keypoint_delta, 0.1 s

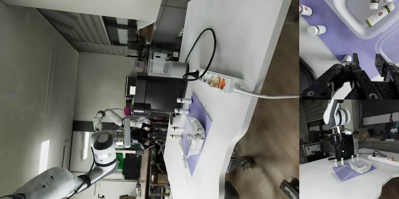R -797 156 341, 13 99 8, -23 11 -97, 34. Camera 310, -81 10 57, 13 99 0

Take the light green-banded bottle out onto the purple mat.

R580497484455509478423493501
